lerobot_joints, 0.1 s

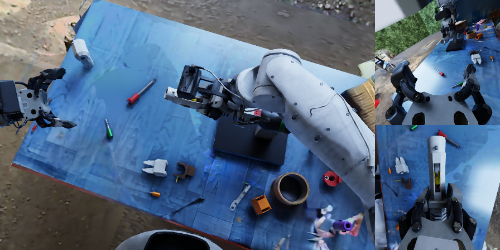R joints 11 -67 -15 -68 -4 -39 42, 521 -4 151, 6 56 -83, 100 -9 2, 41. L joints 41 -29 -27 -60 79 -38 75, 463 307 197, 35 -94 5, -87 -34 -36, 120. Camera 232 -15 857, 30 5 -95, 17 -98 0
{"right_j1.pos": 10.8, "right_j2.pos": -66.9, "right_j3.pos": -15.0, "right_j4.pos": -67.7, "right_j5.pos": -4.0, "right_j6.pos": -38.9, "right_j7.pos": 42.3, "right_grip.pos": 34, "left_j1.pos": 41.1, "left_j2.pos": -28.9, "left_j3.pos": -26.5, "left_j4.pos": -59.7, "left_j5.pos": 79.3, "left_j6.pos": -38.2, "left_j7.pos": 74.9, "left_grip.pos": 100}

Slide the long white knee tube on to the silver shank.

{"right_j1.pos": 10.8, "right_j2.pos": -66.9, "right_j3.pos": -15.0, "right_j4.pos": -67.7, "right_j5.pos": -4.0, "right_j6.pos": -38.8, "right_j7.pos": 42.3, "right_grip.pos": 46, "left_j1.pos": 41.1, "left_j2.pos": -28.9, "left_j3.pos": -26.5, "left_j4.pos": -59.7, "left_j5.pos": 79.3, "left_j6.pos": -38.2, "left_j7.pos": 74.9, "left_grip.pos": 100}
